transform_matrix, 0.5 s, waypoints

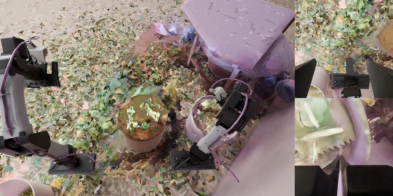R 283 -570 289, 35 -16 -92, 52 -79 33, 2. L 274 360 602, 50 2 -87, 2 -100 -1, 87. Camera -162 -48 1218, 50 -3 -86, -3 -100 2
right matrix: 0.782 0.519 0.346 0.283 0.594 -0.788 -0.160 -0.570 0.189 0.331 -0.925 0.289; gripper: 0.002
left matrix: 0.868 0.023 0.496 0.274 0.017 -1.000 0.017 0.360 0.496 -0.006 -0.868 0.602; gripper: 0.087

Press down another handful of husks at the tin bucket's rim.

right matrix: 0.786 0.535 0.309 0.270 0.575 -0.816 -0.051 -0.544 0.225 0.217 -0.950 0.229
left matrix: 0.868 0.023 0.496 0.274 0.017 -1.000 0.017 0.360 0.497 -0.006 -0.868 0.602
